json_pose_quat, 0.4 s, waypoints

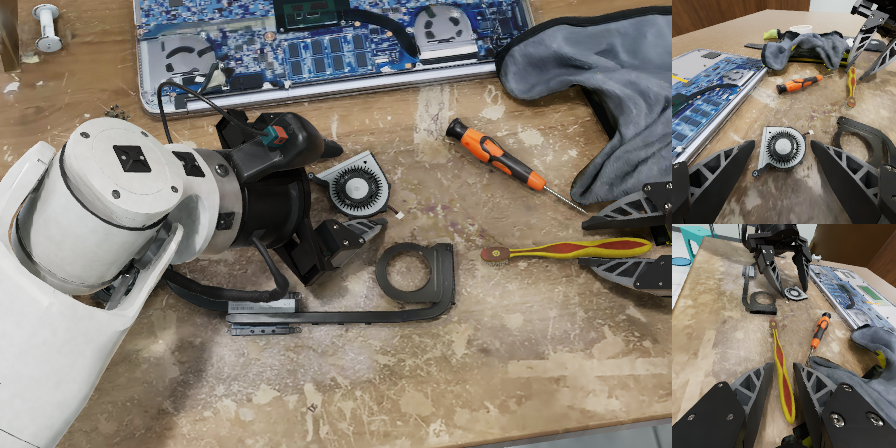R 380 -237 22, 35 65 -68, 94 -29 20, 27. L 467 -52 10, 24 -71 -66, -95 -32 0, 69. Camera 106 19 790, 39 -7 -92, -17 -99 0
{"right": {"position": [0.380, -0.237, 0.022], "rotation": [0.158, -0.713, -0.575, -0.370], "gripper": 0.027}, "left": {"position": [0.467, -0.052, 0.010], "rotation": [0.240, 0.738, -0.533, 0.337], "gripper": 0.069}}

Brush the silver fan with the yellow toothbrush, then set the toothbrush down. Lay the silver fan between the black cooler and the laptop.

{"right": {"position": [0.380, -0.237, 0.012], "rotation": [0.156, -0.714, -0.574, -0.370], "gripper": 0.026}, "left": {"rotation": [0.241, 0.738, -0.533, 0.336], "gripper": 0.068}}
